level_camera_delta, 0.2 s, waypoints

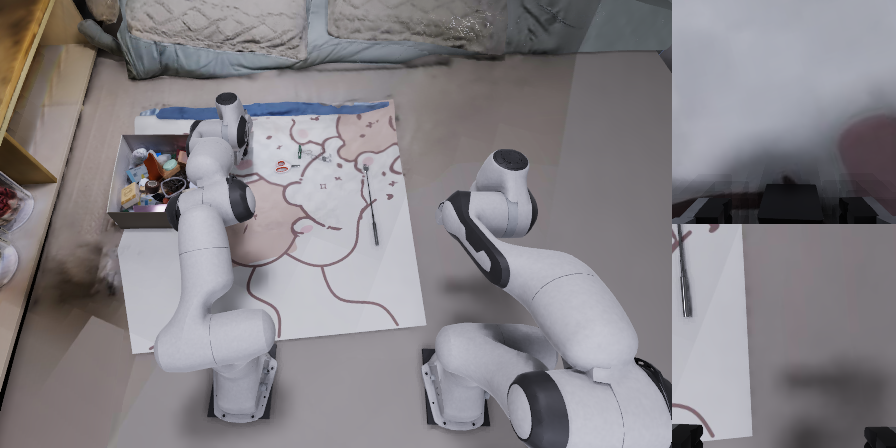R 366 909 484, 2 100 -2, 100 -2 -1, 78. L -343 1199 969, -1 100 7, -19 7 -98, 51. Camera 1219, 1 88 47, 100 -1 0

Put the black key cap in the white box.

L499497499500500500502
